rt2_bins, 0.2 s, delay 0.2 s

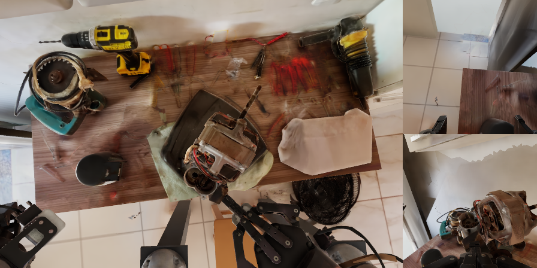R 313 126 413, 63 67 -38, 67 -72 -16, 0. L 240 530 311, 5 42 -90, 98 14 12, 87. Camera 389 170 745, 10 -1 -99, -3 -100 0

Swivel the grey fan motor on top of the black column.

0 128 129 128 128 128 127 254 128 128 128 128 128 128 0
